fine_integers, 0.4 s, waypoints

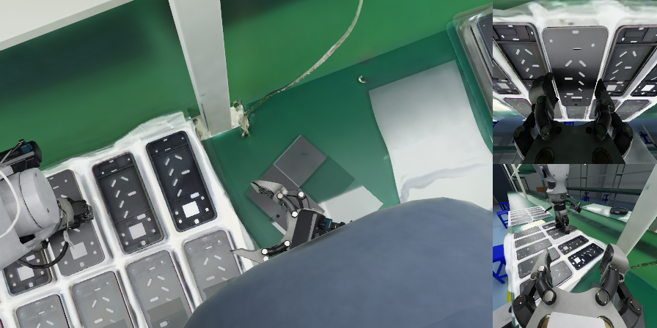R 273 -4 169, 61 79 0, 79 -61 0, 95. L 383 259 55, 3 0 -100, 0 -100 0, 72. Camera 188 24 1068, 17 -7 -98, -38 -93 0
27290,-415,16852,-16767,-8214,-16787,9516,38346,25896,5501,31386,27,481,7176

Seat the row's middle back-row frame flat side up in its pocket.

27285,-402,16873,-16771,-8218,-16784,9638,38332,25982,2535,31404,-9,455,3078
